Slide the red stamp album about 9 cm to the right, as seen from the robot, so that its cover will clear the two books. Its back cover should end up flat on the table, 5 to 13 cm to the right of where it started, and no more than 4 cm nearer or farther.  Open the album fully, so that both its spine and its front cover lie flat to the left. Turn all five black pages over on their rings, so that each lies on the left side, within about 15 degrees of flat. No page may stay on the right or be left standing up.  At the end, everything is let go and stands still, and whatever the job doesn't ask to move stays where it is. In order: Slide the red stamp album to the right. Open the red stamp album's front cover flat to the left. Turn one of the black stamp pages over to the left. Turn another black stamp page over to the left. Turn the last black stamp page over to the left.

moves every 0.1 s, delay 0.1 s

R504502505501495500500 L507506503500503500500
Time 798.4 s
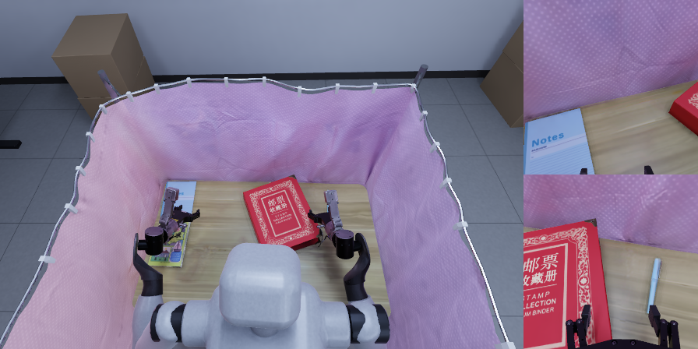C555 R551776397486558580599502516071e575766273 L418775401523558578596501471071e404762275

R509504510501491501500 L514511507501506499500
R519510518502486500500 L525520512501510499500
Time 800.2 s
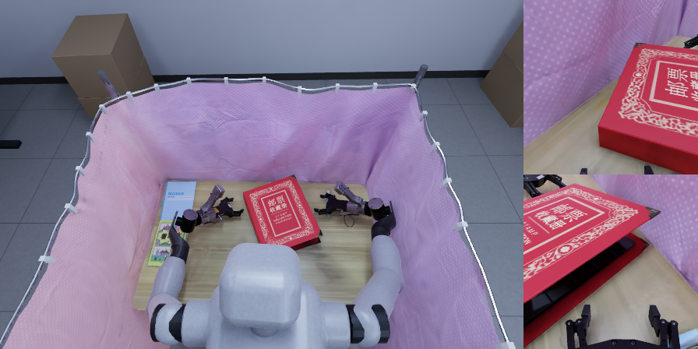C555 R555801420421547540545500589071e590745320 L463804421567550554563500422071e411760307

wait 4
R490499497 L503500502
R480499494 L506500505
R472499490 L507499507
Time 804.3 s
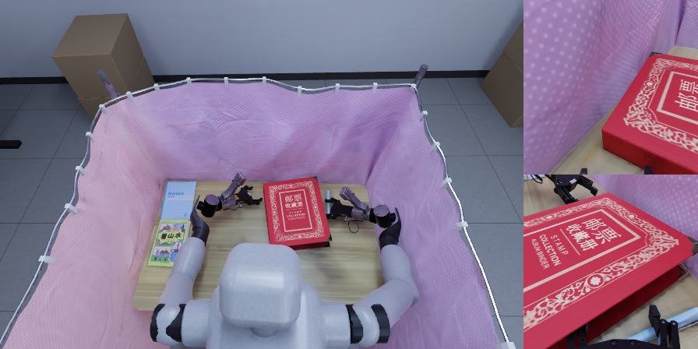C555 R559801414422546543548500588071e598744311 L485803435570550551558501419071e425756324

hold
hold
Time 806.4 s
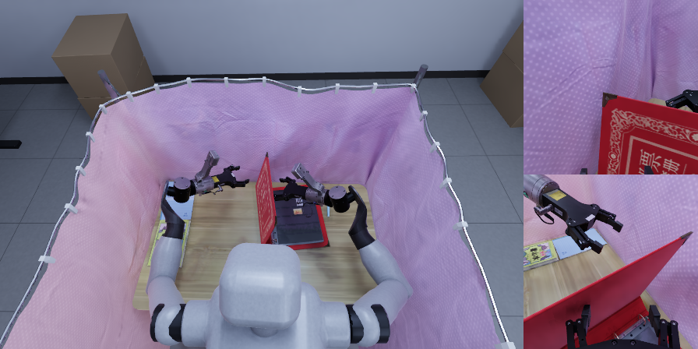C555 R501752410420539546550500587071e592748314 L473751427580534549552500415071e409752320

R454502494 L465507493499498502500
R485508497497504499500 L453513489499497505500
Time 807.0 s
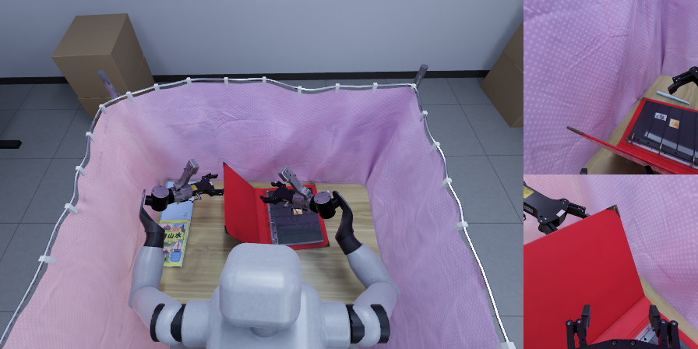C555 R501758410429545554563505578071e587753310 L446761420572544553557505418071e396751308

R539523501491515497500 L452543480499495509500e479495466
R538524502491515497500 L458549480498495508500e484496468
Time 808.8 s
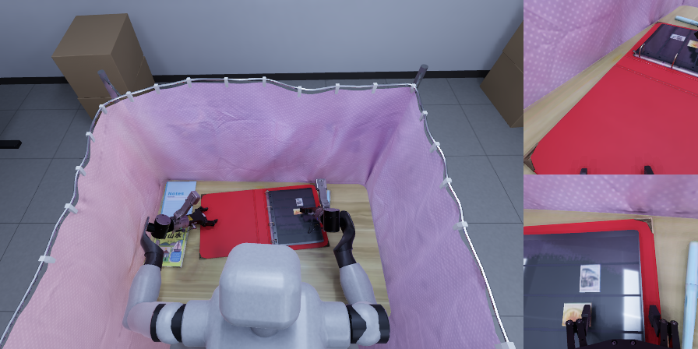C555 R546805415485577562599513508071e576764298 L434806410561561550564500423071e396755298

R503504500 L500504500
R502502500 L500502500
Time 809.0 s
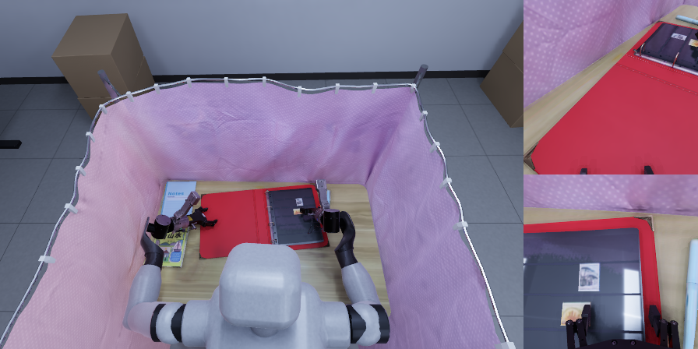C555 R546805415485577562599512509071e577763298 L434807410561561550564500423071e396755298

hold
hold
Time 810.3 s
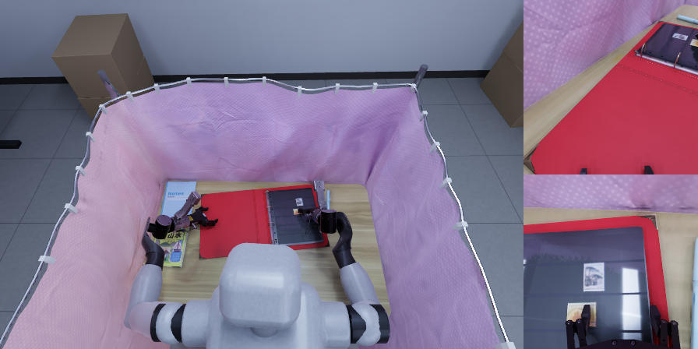C555 R544805415486577562599512507071e577763299 L434807411561561551564501423071e397755298

R493462499498499518500 L502505498
R488449500497499521500 L502505497
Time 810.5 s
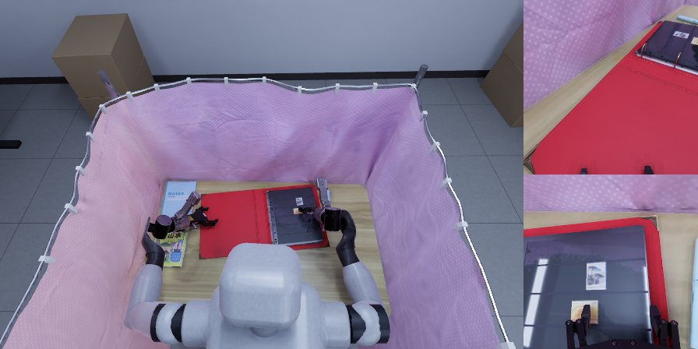C555 R544798414476576560597524507071e577763300 L435807411561561551564501423071e397755298

R483444500496499520500e499495515 L502505497
R471442501496498521500e507490519 L506490498500502498500
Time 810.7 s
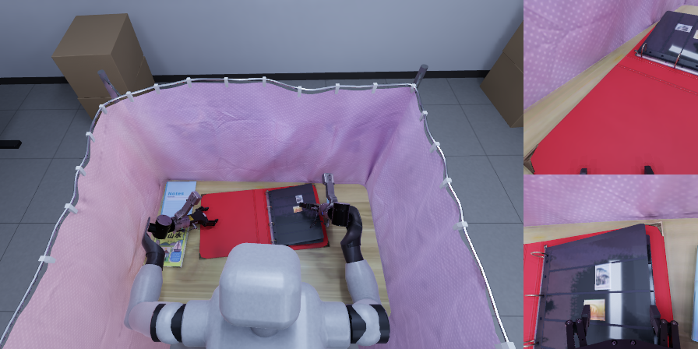C555 R542791414468575558594535506071e577762301 L435807411561561551564501423071e397755298

R465443499496497522500 L511475499501502497500
R466448497497498518500 L520461505503502495500
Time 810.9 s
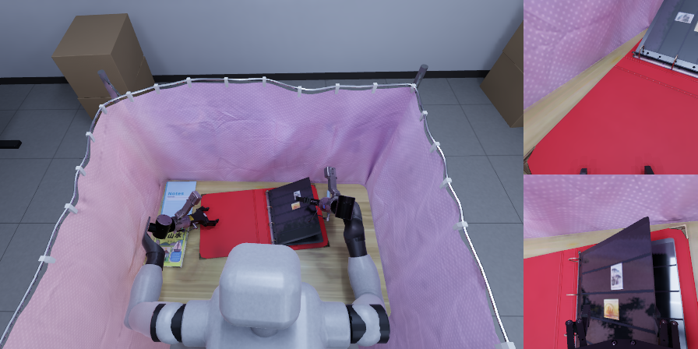C555 R534777413453570553585553506071e577761306 L437803410563560550563500422071e397755298

R465450495498498517500e504493513 L527455509504503495500
R460456492498498516500e513490510 L535456512504503494500
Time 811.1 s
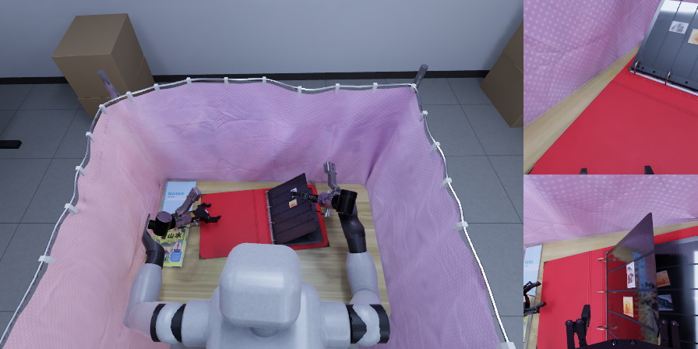C555 R526767412442564551576564506071e577759309 L442795412565556551562499421071e397755299

R462464491498498513500 L539457515505503494500
R454471490498498510500 L541461516505503494500
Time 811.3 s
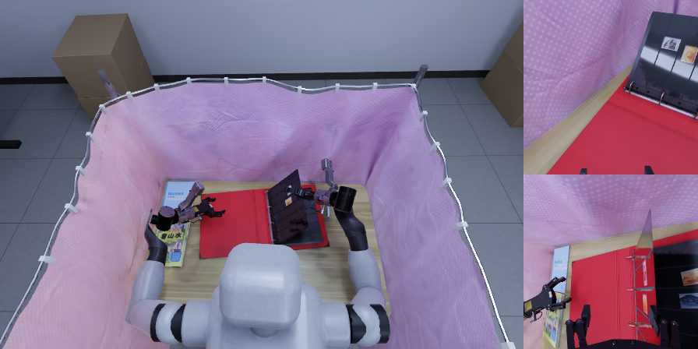C555 R519760410436559549570571505071e578758310 L449786415568552551560499420071e399755302

R449475490499499508500e496496510 L543462517505503494500
R444482488500498505500e494497510 L544464517505503494500
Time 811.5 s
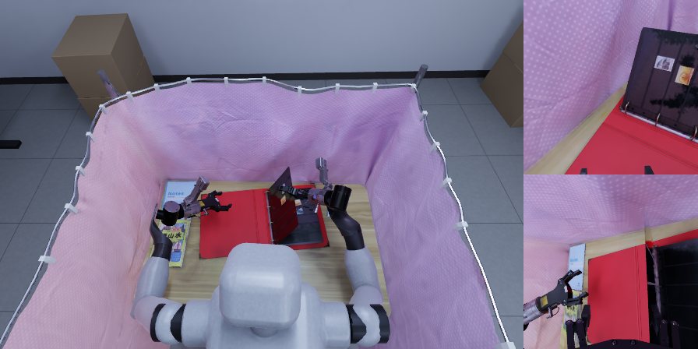C555 R511756409434557549567574504071e577758312 L455781417571549551559500419071e401756305

R445490487 L545465517504503494500
R448496488 L541469516504503494500
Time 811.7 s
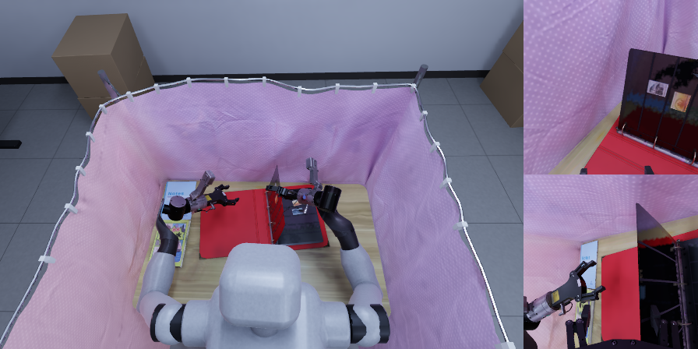C555 R501754407432555548565576504071e575758314 L464774421573544552558500418071e405756309

R451499488 L537473515504503495500
R487507496501500496500e502498503 L515488506501501498500
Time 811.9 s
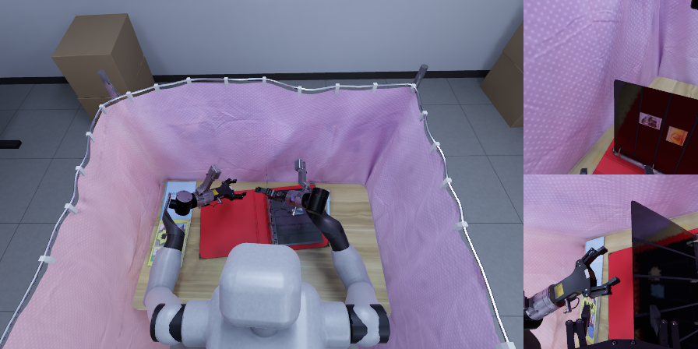C555 R489754405432555548565576505071e570759315 L473767425577539551556500417071e409756313

R519513502502500491500e522492501 L496500498499500501500
R546520510504502486500 L475514490497498504500
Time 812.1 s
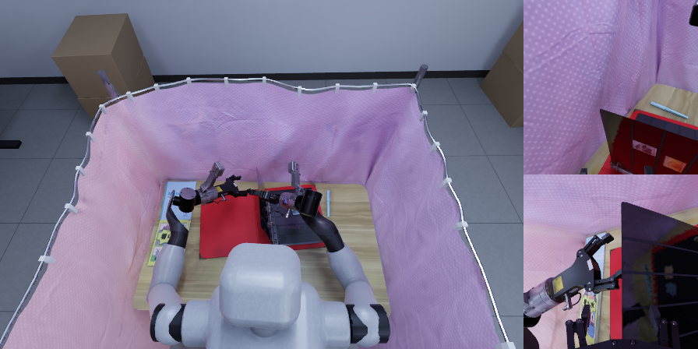C555 R492757405435559549569572505071e572758315 L473767425576540551556500417071e409756314

R550524510505501484500 L465520485496498505500
R553528510504501483500 L460529482495497506500
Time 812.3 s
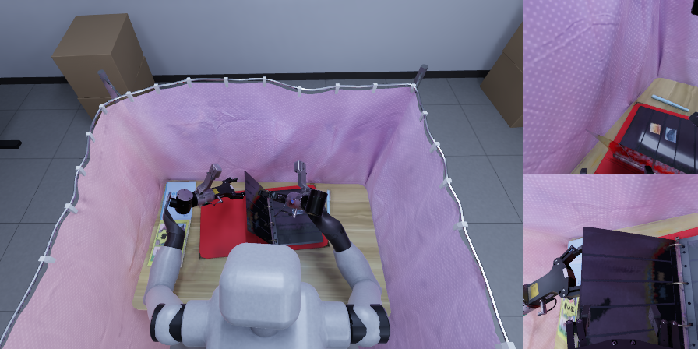C555 R502762407443564551577563507071e578756314 L466770422574544551557500418071e406756311

R554529510503501484500 L461534481495497507500
R554532510503501484500 L465541480495497507500
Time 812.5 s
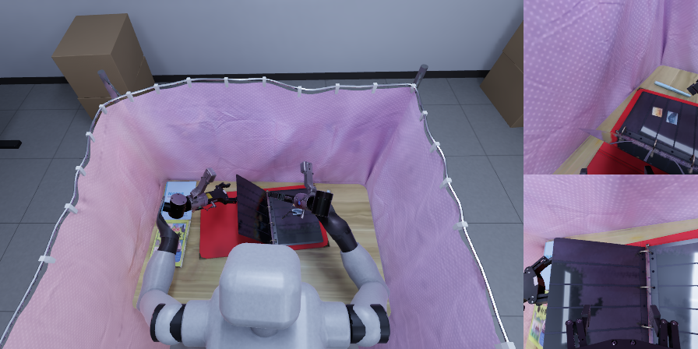C555 R512767409451569553584554508071e583755312 L459777419571549551559500419071e402756307

R553534510504502483500e529488490 L468543481494497507500
R550539508503502483500e527487490 L474546482494497506500
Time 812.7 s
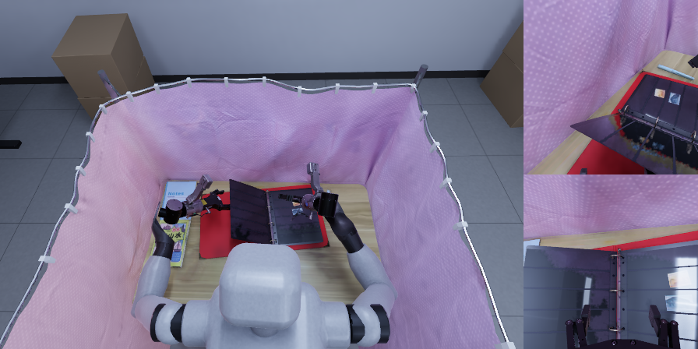C555 R523774411460572556590543509071e589752310 L453785415567554551560500420071e400756303

R550542507503501483500 L478546484495496506500
R545547507503501484500 L480542489495497505500
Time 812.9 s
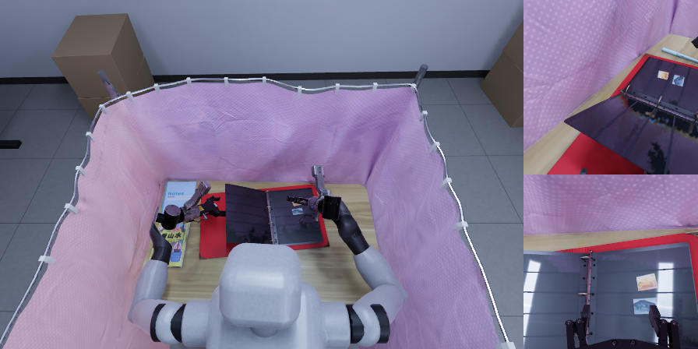C555 R533782413469575559595531509071e593750308 L448794412563558551562500422071e399756300

R541552506502501484500 L479536495496499503500
R527550502501501487500 L472522497
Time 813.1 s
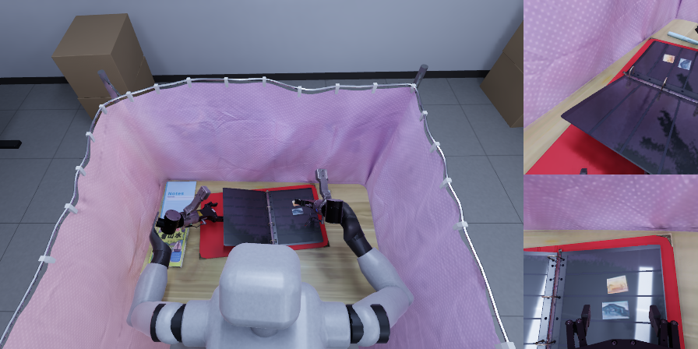C555 R542791415479576561598520509071e595749307 L444801411562561550563500422071e398756299

R516544500501501489500 L467509496
R504530498501500494500 L472506498
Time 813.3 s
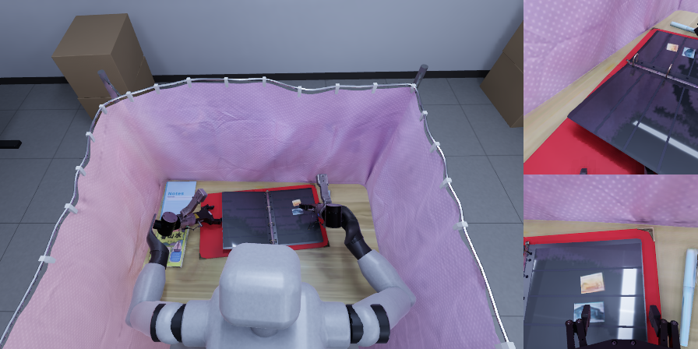C555 R546800415486577562599511508071e596750306 L438803411562561549563500422071e397755299

R498519498 L480510498
R498510499 L491509498
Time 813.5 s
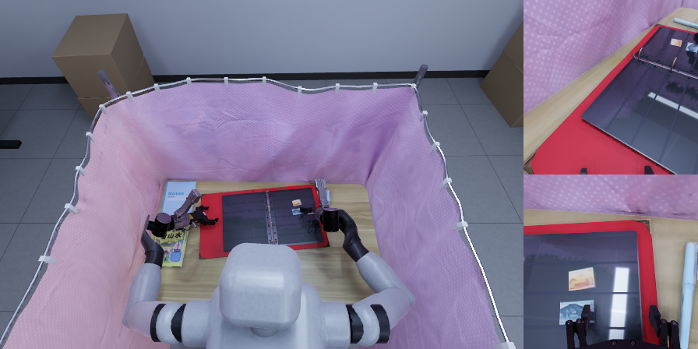C555 R546803415487577562599510508071e595750306 L435805410561561550563500422071e396754299

R499507499 L496506499
R498504500 L500504500
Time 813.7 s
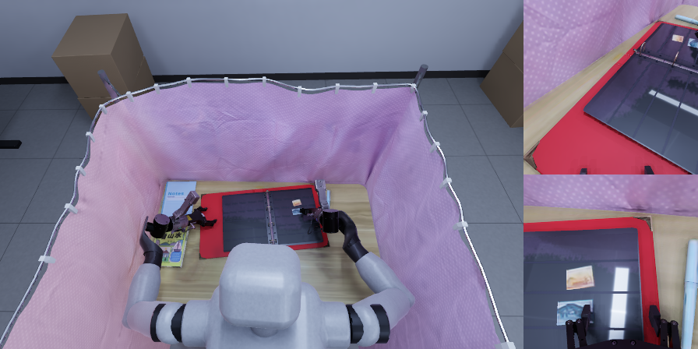C555 R546805415487577562599510508071e595750305 L433806410561562550563500422071e396754299

R498503500 L501504500
R498502500 L501503499
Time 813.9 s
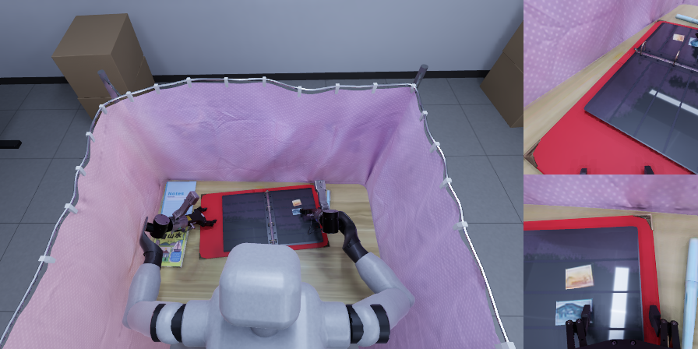C555 R546806415487577562599510508071e595750305 L433807410561561550563500422071e396754299

L501502499
L501502499
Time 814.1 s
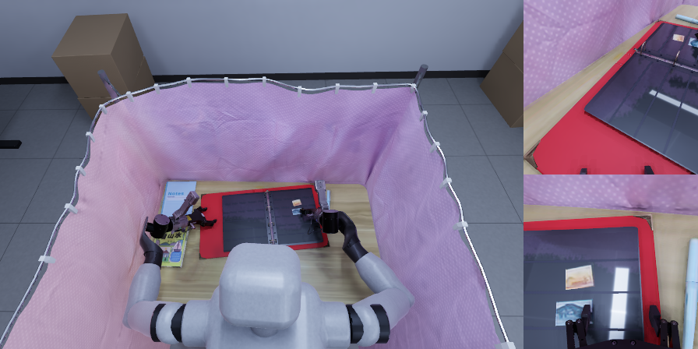C555 R546806415487577562599510508071e595750305 L433807410561561550563500422071e396754299

L501502499
L501502499
L501502499
L501502499
L500502499
R495501499 L501502500
R490501498 L501503501
R487501498 L502503500
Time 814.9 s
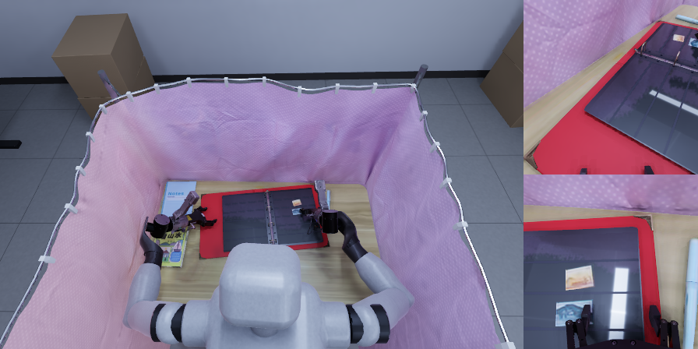C555 R546806415488577562599509508071e595751305 L433807411561561550563500422071e396754299

R486501497 L503504499
R490496498499499503500 L503504499
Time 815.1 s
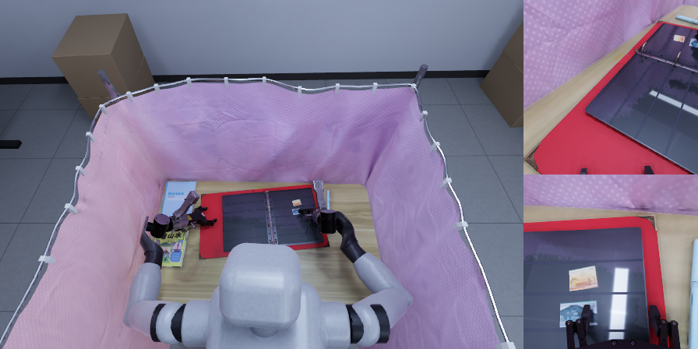C555 R544806415488577563599509508071e594751306 L433807411561561550563500422071e397754299

R493491498499499505500 L503504498
R494475498498499512500 L502504498
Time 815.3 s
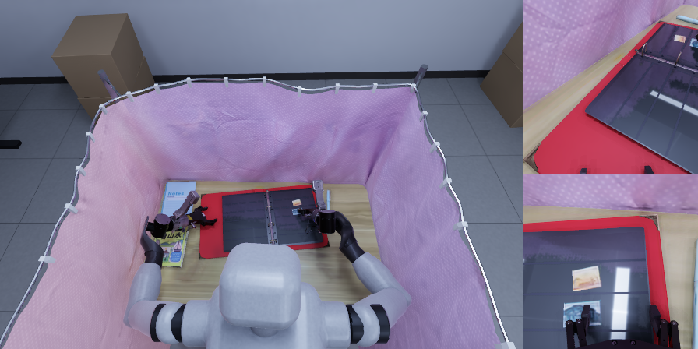C555 R544805415486577562599512507071e594751306 L433807411561561550563500423071e397754300

R493462498498499518500 L502504497
R487451499497498521500 L502504497
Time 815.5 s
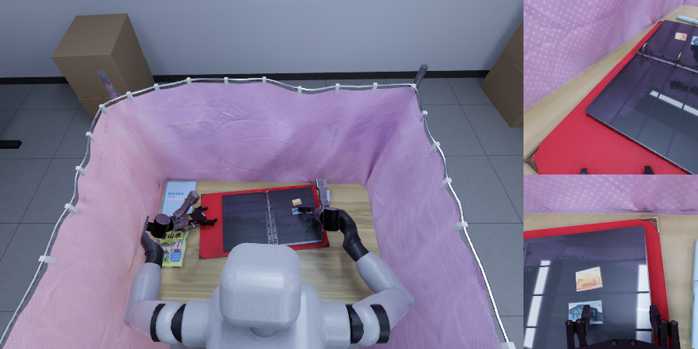C555 R544800414480577561598520507071e595750305 L433807411561561550563500423071e397754300

R482445499496498521500 L502504497
R472442498496497522500 L507489498500501499500
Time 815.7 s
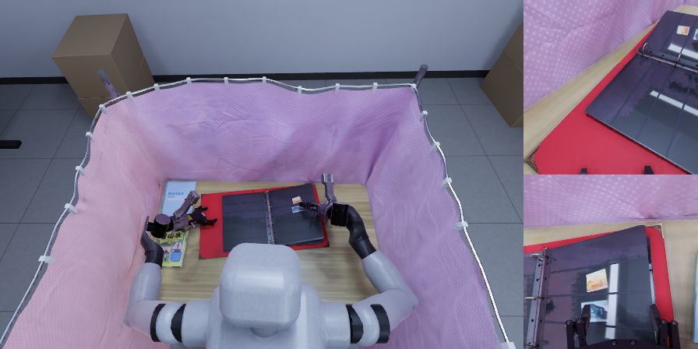C555 R542791414469575558594534506071e597749305 L433807411561561550563500423071e397754299

R464442497496497523500 L513474498502501497500
R466447497496498519500 L523460504504502495500
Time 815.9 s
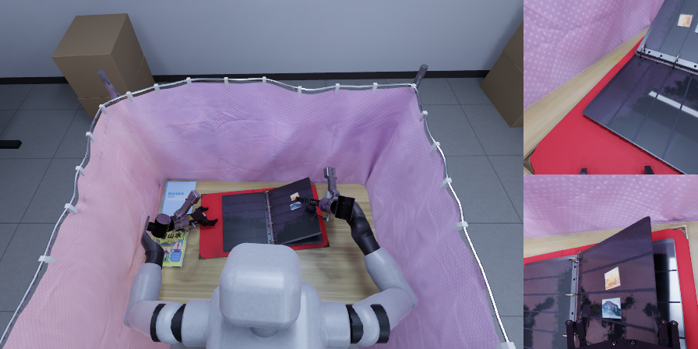C555 R535780413456571555587549506071e596749306 L435805411562560550563499422071e397755299

R465449495498498517500 L528456509505503495500
R460455492498498515500 L536455513505503494500
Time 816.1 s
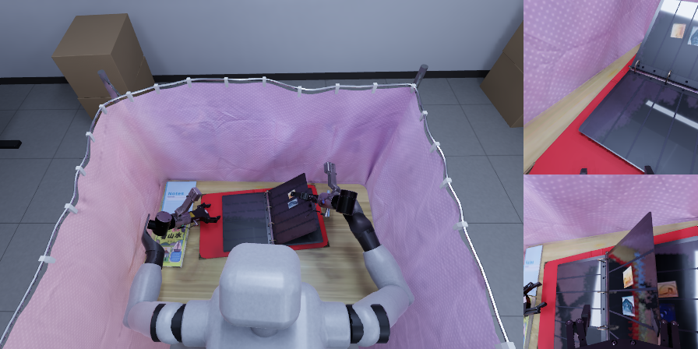C555 R529770412446566552579561505071e595749308 L440797411565557550562499421071e397755299

R457460492498498514500 L539456515505503494500
R452467491499498512500 L541459516505503494500
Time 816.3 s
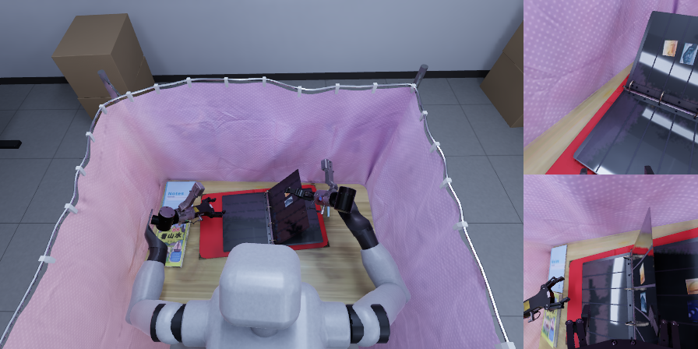C555 R519760410437560549571571504071e592750311 L449787415569552551560499420071e399755302

R448474489499498509500e481506512 L542461517505503494500
R444483487500498505500 L544463518505503494500
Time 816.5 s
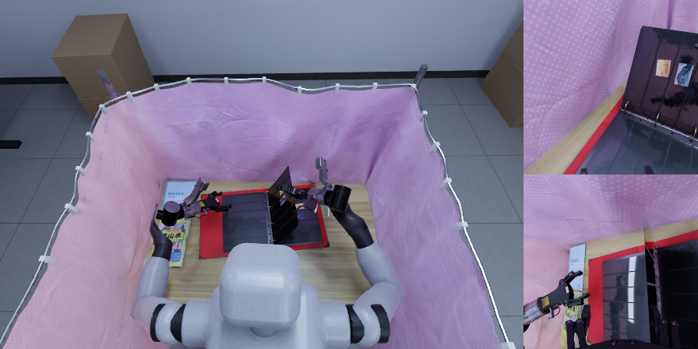C555 R509756408433556548566575504071e588751313 L457780418571548551559499419071e402756306

R443488487 L545463518505503494500
R447495488 L541467516505503495500
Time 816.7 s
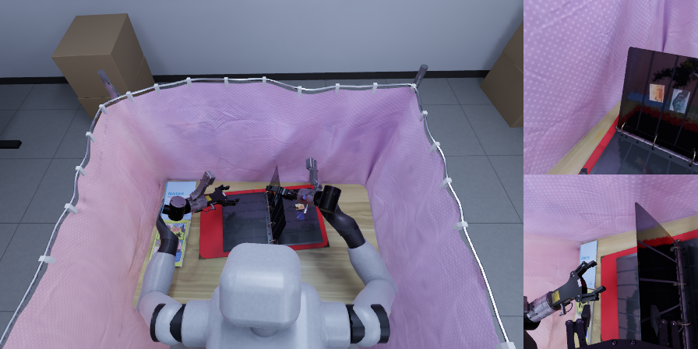C555 R498754406432555549565576504071e583753316 L466773421574543551557499418071e406756310

R452499489 L536471515504502495500
R487507496501500495500 L514487507501501498500
